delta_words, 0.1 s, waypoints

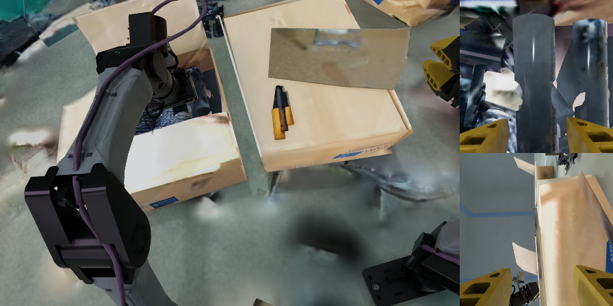R 282 561 420, -62 4 78, 5 100 -1, 46. L -233 584 410, -10 91 39, 97 0 25, 42. Camera 720, -17 90 41, 98 19 0

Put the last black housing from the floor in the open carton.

R right 0 tipaway 0 open 1 L right 1 up 10 near 4 tipaway 0 open 1
